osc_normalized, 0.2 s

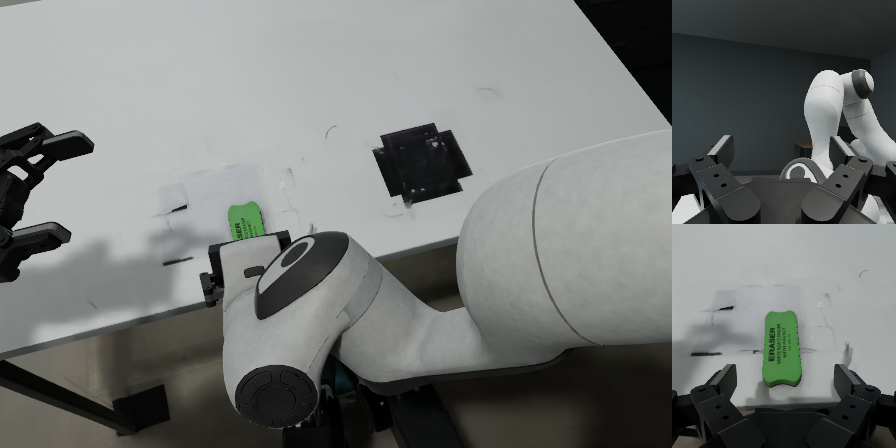R 574 111 87, 76 1 -65, 0 -100 -2, 85. L 511 236 399, -17 -94 30, -98 19 4, 85. Camera 209 86 769, 50 -12 -86, -24 -97 0

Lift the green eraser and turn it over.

[0.002, -0.004, 0.001, 0.001, -0.003, -0.003, -1.00, 0.000, 0.000, 0.000, 0.000, 0.000, 0.000, -1.00]
